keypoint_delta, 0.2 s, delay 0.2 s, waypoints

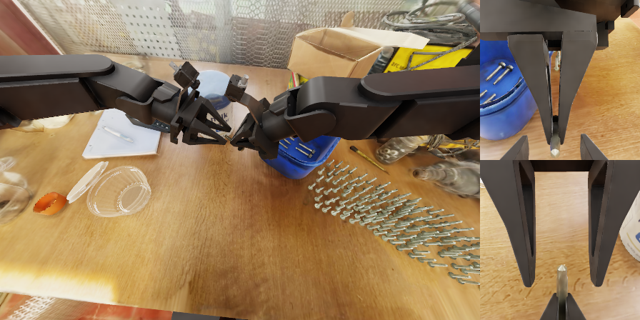R -6 261 207, -70 69 17, 23 0 97, 4. L -33 245 214, 90 39 -21, -23 0 -97, 33. Base. Camera 410, 1 85 52, 100 -1 0

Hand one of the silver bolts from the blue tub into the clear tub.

R500500500501500505500501496 L500500500507500532492500468 B500500500
